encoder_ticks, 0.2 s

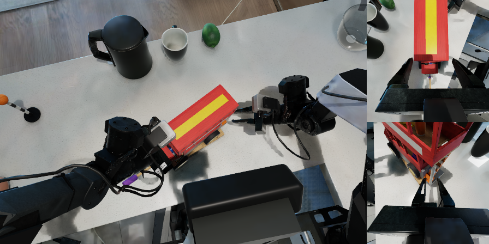R joints 8 122 -38 -46 50 -49, 350 -147 99, 25 83 -50, 96 -29 0, 22. L joints -40 94 -42 -16 -7 26, 290 66 206, 32 -62 -71, -89 -46 -1, 90. Camera 169 52 816, 26 -5 -96, -18 -98 0
2142,3432,1619,1519,2622,1494,22,1594,3123,1574,1868,1970,2346,90

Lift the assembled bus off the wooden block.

2156,3449,1610,1495,2612,1508,22,1590,3147,1564,1845,1973,2335,91
